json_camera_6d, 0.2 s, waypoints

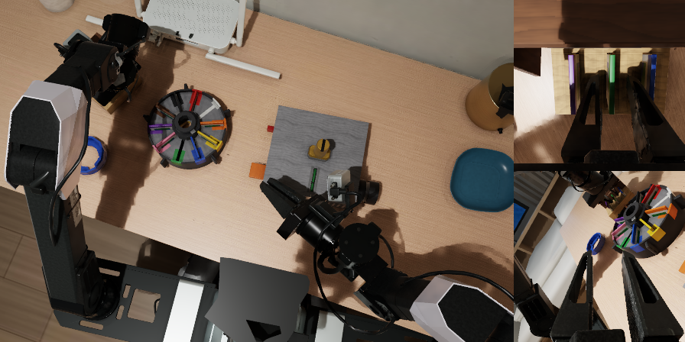R 23 26 760, -73 -64 25, 49 -23 84, 22. L -301 -187 944, -36 -10 93, 63 -75 16, 22. Camera 929, 0 -22 -98
{"right": {"position": [0.023, 0.026, 0.760], "rotation": [0.479, -0.732, -0.485, 0.491, -0.234, 0.839], "gripper": 0.022}, "left": {"position": [-0.301, -0.187, 0.944], "rotation": [-0.682, -0.647, -0.340, 0.635, -0.755, 0.164], "gripper": 0.022}}

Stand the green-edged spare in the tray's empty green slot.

{"right": {"position": [0.023, 0.026, 0.760], "rotation": [0.479, -0.732, -0.485, 0.491, -0.234, 0.839], "gripper": 0.022}, "left": {"position": [-0.301, -0.187, 0.944], "rotation": [-0.682, -0.648, -0.339, 0.635, -0.755, 0.165], "gripper": 0.000}}
